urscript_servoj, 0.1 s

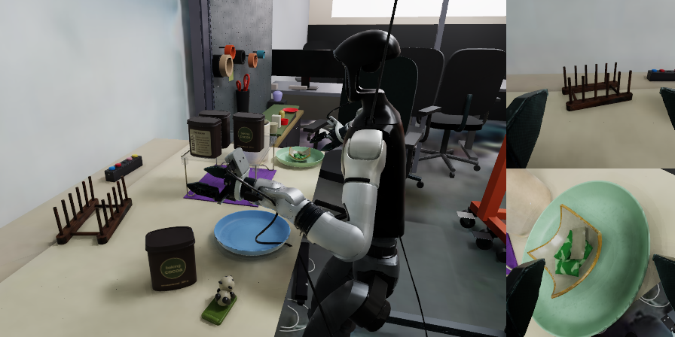R joints 15 -58 -50 33 63 54 30, 190 -470 62, 83 -11 -55, -45 -71 -53, 85. L joints -7 41 -1 -30 -40 12 24, 353 208 181, 100 0 8, 0 -100 1, 85. Camera -10 859 506, 31 -87 -38, -94 -34 0
servoj([0.2541, -1.0175, -0.8768, 0.5806, 1.1077, 0.9434, 0.5281]) # right
rq_move(2) # right
servoj([-0.1263, 0.7141, -0.0154, -0.5234, -0.6938, 0.2137, 0.4136]) # left
rq_move(3) # left

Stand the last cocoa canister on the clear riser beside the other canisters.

rq_move(0) # right
servoj([0.0095, 0.7278, 0.0724, -0.5496, -0.7172, 0.1847, 0.4117]) # left
rq_move(0) # left
